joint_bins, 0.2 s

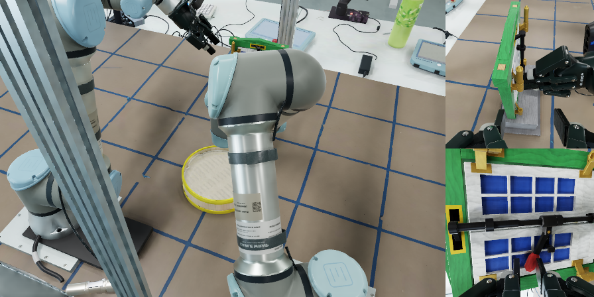R joints 122 -48 102 -217 -114 97, 649 63 194, 95 11 -30, -30 -4 -95, 22. L joints -81 -105 -96 -68 46 89, 629 152 262, 12 -69 -71, -98 -18 0, 60. Camera -367 -279 928, 63 26 -73, 37 -93 0

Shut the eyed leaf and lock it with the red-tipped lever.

128 131 128 125 128 128 62 128 128 128 128 128 128 171
